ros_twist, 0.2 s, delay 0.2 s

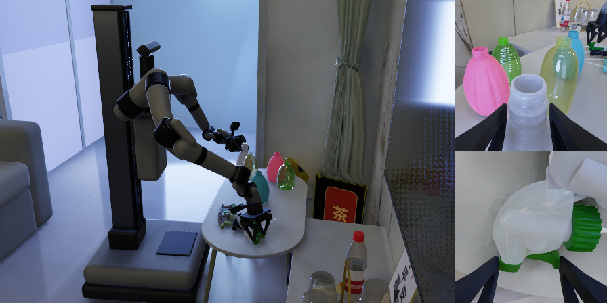R 453 -308 27, 15 -10 -98, 59 81 1, 55. L 351 324 132, 64 -76 -11, -77 -64 1, 39. Camera 501 -1749 876, -10 93 -34, 99 11 0

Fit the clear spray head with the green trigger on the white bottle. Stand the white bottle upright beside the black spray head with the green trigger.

right_twist: {linear: {x: 0.045, y: -0.023, z: 0.048}, angular: {x: -0.19, y: -0.26, z: 0.00}}
right_gripper: {position: 0.040}
left_twist: {linear: {x: -0.045, y: -0.047, z: 0.102}, angular: {x: 0.00, y: 0.00, z: -0.09}}
left_gripper: {position: 0.018}
